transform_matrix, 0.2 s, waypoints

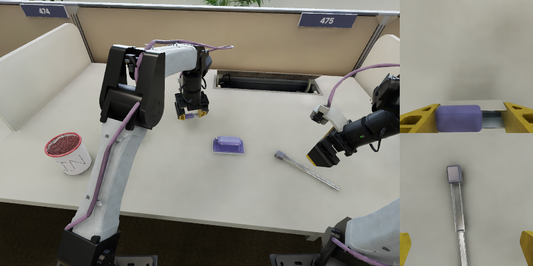R 272 -296 95, 35 34 -87, 67 -75 -3, 94. L 474 58 46, 17 4 -98, 25 -97 0, 52. Camera -89 33 505, 72 -1 -70, -1 -100 0
right matrix: 0.660 0.666 0.348 0.272 0.572 -0.746 0.342 -0.296 0.487 -0.027 -0.873 0.095; gripper: 0.094
left matrix: 0.954 0.249 0.167 0.474 0.245 -0.969 0.045 0.058 0.173 -0.002 -0.985 0.046; gripper: 0.052

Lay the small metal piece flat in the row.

right matrix: 0.663 0.666 0.342 0.272 0.572 -0.746 0.343 -0.296 0.483 -0.031 -0.875 0.095
left matrix: 0.953 0.243 0.183 0.474 0.240 -0.970 0.040 0.057 0.187 0.006 -0.982 0.050; gripper: 0.046
